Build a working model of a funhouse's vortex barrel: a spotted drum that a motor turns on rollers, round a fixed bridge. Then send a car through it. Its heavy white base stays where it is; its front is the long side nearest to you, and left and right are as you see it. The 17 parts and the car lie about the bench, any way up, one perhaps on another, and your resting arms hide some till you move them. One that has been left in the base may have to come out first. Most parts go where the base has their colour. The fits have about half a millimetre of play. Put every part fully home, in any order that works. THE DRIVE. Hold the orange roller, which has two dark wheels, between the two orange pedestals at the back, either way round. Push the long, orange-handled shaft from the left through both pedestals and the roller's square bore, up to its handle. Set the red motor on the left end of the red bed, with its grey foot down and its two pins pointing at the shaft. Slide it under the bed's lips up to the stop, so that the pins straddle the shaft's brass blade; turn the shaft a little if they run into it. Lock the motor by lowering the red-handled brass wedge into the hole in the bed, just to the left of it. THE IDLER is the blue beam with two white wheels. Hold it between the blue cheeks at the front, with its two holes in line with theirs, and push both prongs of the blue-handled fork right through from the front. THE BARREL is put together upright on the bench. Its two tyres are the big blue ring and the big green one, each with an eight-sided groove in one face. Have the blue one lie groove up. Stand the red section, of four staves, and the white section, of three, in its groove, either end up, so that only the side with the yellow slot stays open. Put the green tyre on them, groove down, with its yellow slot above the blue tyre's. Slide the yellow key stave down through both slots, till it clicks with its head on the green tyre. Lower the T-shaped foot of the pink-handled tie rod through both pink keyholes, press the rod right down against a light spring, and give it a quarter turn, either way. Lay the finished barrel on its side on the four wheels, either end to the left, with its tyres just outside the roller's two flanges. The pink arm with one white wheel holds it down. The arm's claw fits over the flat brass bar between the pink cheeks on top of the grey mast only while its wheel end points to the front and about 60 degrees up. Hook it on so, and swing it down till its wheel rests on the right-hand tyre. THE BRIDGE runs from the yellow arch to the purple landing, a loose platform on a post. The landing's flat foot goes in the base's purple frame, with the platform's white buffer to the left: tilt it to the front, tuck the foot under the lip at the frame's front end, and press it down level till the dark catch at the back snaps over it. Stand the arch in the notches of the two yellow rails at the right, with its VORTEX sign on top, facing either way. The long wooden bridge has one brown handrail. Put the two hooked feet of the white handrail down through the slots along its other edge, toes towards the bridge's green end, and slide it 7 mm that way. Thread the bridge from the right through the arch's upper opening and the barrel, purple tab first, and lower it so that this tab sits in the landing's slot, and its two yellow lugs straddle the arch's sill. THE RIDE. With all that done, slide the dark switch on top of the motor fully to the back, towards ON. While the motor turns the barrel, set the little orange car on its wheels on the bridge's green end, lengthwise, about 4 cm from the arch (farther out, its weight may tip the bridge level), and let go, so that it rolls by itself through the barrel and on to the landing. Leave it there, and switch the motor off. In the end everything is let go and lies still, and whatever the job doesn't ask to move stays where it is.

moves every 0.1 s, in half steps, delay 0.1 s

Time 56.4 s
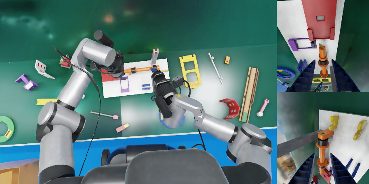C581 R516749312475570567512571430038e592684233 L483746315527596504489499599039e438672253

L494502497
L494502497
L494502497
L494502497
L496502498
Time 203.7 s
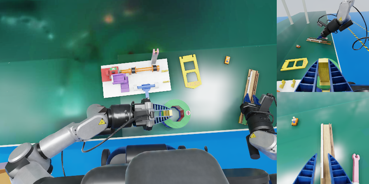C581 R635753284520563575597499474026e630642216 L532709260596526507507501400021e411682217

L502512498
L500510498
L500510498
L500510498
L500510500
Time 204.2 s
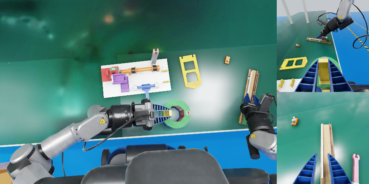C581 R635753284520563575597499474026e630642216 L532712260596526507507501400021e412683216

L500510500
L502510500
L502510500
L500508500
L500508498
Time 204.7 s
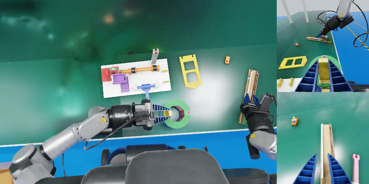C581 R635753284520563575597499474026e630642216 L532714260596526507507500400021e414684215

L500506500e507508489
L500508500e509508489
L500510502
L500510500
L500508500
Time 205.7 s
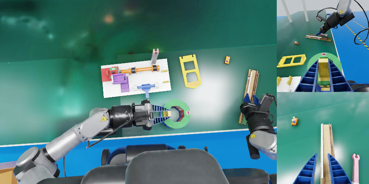C581 R635753284520563575597499474026e630642216 L532719260596526507507500400021e416686213

L500508500
L500508502
L500510502
L500510500
L500510500
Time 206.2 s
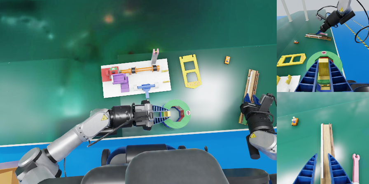C581 R635753284520563575597499474026e630642216 L532721260596526507507500400021e417687212

L502508500
L502508502
L500508500
L500510500
L500510500
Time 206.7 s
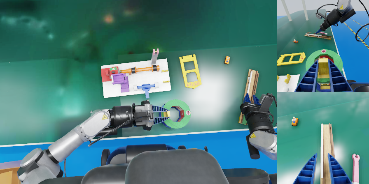C581 R635753284520563575597499474026e630642216 L532724260596526507507501400021e418688212

L500508502
L500508502
L500508500
L500508500
L500508500
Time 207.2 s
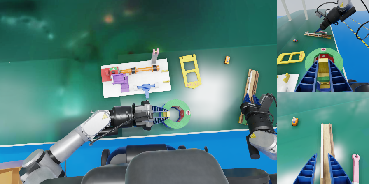C581 R635753284520563575597499474026e630642216 L532726260596526507507500400021e419689211

L500508502
L500508502
L500508500
L500508500
L500508502
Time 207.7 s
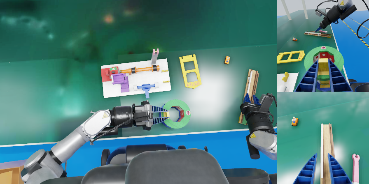C581 R635753284520563575597499474026e630642216 L532728260596526507507501400021e420689211

L500508502
L500508500
L502506500
L502506500
L500508500
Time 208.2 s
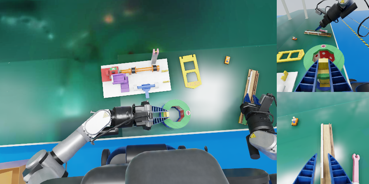C581 R635753284520563575597499474026e630642216 L532731260596526507507501400021e422690210

L500508500
L500508502
L500508502
L500508500
L500508500
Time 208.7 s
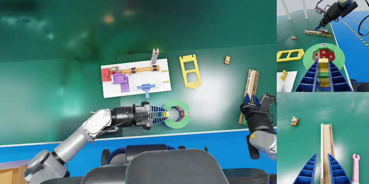C581 R635753284520563575597499474026e630642216 L532732260596526507507500400021e423691210

L500510500
L500506500
hold
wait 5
L498502500500500500522
L498502500500500500522
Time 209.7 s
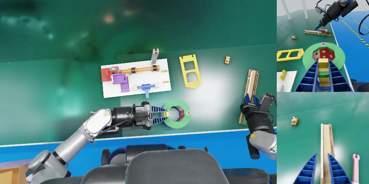C581 R635753284520563575597499474026e630642216 L532733260596525507507500400023e424691210

L500502500500500500517
hold
L492494501
L484492500
L468488499
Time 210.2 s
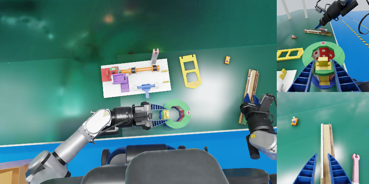C581 R635753284520563575597499474026e630642216 L530734260596526507507500400042e422691209

L456484497
L456486499
L462488500
L478492500
L492496501
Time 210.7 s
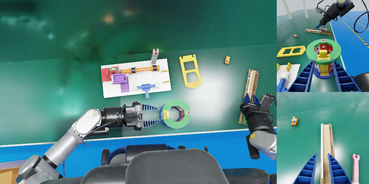C581 R635753284520563575597499474026e630642216 L522731260596526507507500400042e417688207

L500496500
L500496500
L500496500
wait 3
L480508500503502512500
L458516500503504524500
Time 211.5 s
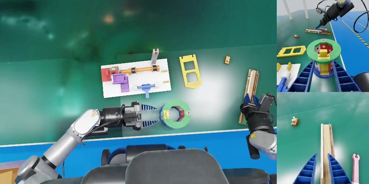C581 R635753284520563575597499474026e630642216 L520731259596527507507500400042e415686207

L436524499508506539505
L422530498509506547505
L412532499510508553500
L406534498512510558500
L403532500512510558500e472458517
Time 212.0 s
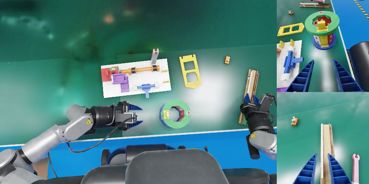C581 R635753284520563575597499474026e630642216 L498740259574567505500508400046e401672214

L403532500512510558500e485478508
L405532504512508558500
L405530504510508557500
L411530501508508553500
L417528501509508549500
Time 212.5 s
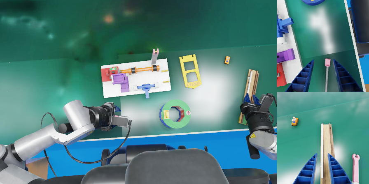C581 R635753284520563575597499474026e630642216 L472749259530595509487513402046e398667218

L438522499508506539500
L454518499507506531500
L478510498502504516500
hold
hold
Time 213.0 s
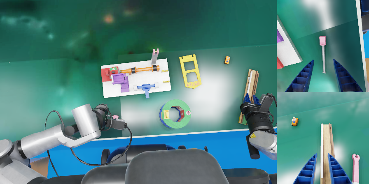C581 R635753284520563575597499474026e630642216 L461752259508599512480513403046e400669221

hold
hold
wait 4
L500506504490502501495
L501514506480504502495
L503520514479502504489
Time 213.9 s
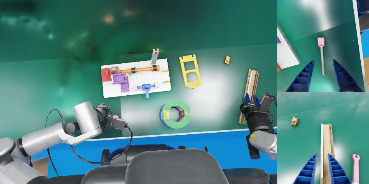C581 R635753284520563575597499474026e630642216 L461754258507600506479507403043e402669224

L503524514477500504491e528496557
L503530510479500504495e530492557
L501532512485500506500
L504530504491500505500
L502526500496498504500
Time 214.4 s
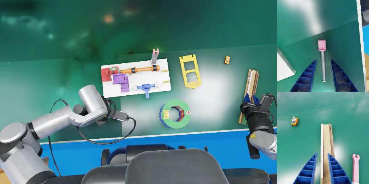C581 R635753284520563575597499474026e630642216 L462762260503599488479489403034e409670235

L500520498e506490517
L500514500e500484518
L494506503502502500484
L496502502502500500484
L498500500500500500474
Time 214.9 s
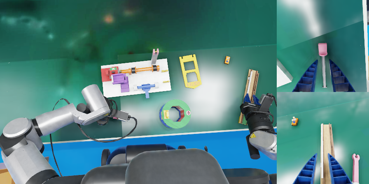C581 R635753284520563575597499474026e630642216 L462765260503599487480488403019e411669238

L498500500500500500481e499486514
L498500500500500500494e499486514
L496500502500502500495
L498500502500500500495
hold
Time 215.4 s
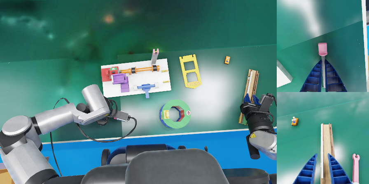C581 R635753284520563575597499474026e630640217 L462765260503599487479487403006e410667239

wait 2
R483486510499500508500 L498484500
R463472522499500514500 L500470498500502498495
R438454540498498520505 L509442493501506492495
R419444548497498524505 L513422489501510486495
R404438552497496528506 L527402495502514478495
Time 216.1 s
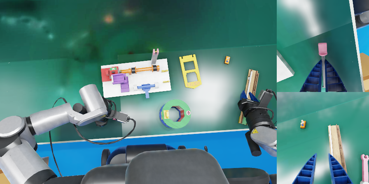C581 R625746289512568572596512474030e631634219 L464754258507599486475488404006e406661239

R394436551497496532500 L538392502503518474495e464432502
R391434547497494532500 L552390526507518473495e478438514
R387434542495492530500 L558394544507516473495
R388436534495492530500 L564400563509514473495
R384432532497490530500 L566406575508512477495
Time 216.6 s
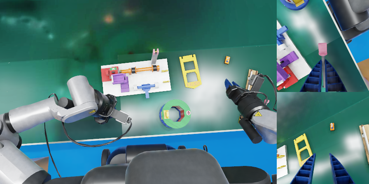C581 R597731299489572568590537476034e631623223 L477727264529595486459499409006e403650242

R385434522495488530500 L568410582508512479495
R383432518495488530500 L570412584508512479495
R387432508495488530500 L566418583508510481495
R385430502493486529500 L564424579508510481495
R388432492493484527500 L552438562508508485495e534474536
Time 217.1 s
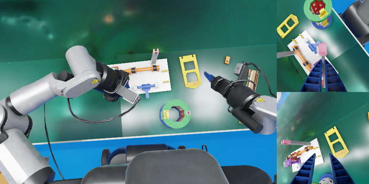C581 R568715301463571560579558480034e629617226 L494706284545589488450513414006e410645252

R387430488495482528500 L539450548505506488495e529470529
R390434474491482529500 L519474526503504494495
R392434471491482529500 L507492507
R395434463493480527500
R394436453491480527500
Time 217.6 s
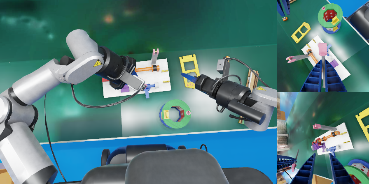C581 R540698294437562547564576486034e628613229 L498700291549587489449518416006e415641257

R401444445491478525500 Le498480502
R408452442492478523500 Le498478504
R429466448492482519500 L496500502
R443476454492484517500
R468490475495492510500
